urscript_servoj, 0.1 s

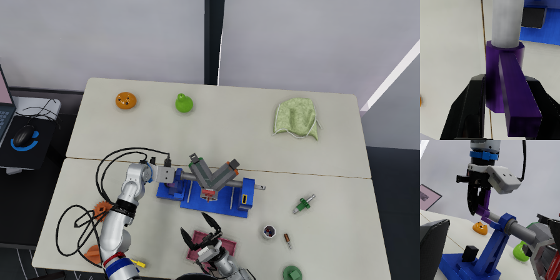R joints -10 -12 37 -1 -20 -31 -7, 253 44 150, 66 66 37, 50 -75 43, 81. L joints -85 52 -57 38 9 9 -70, 422 193 138, 42 -6 -90, -90 8 -43, 22. Camera 39 -18 1109, 47 3 -88, 6 -100 0
servoj([-0.1662, -0.2133, 0.6465, -0.0172, -0.3408, -0.5436, -0.1246]) # right
rq_move(3) # right
servoj([-1.4832, 0.9064, -0.9987, 0.6650, 0.1574, 0.1593, -1.2162]) # left
rq_move(187) # left

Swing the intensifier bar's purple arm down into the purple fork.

rq_move(0) # right
servoj([-1.4848, 0.8962, -1.0018, 0.6245, 0.1587, 0.2028, -1.2221]) # left
rq_move(255) # left
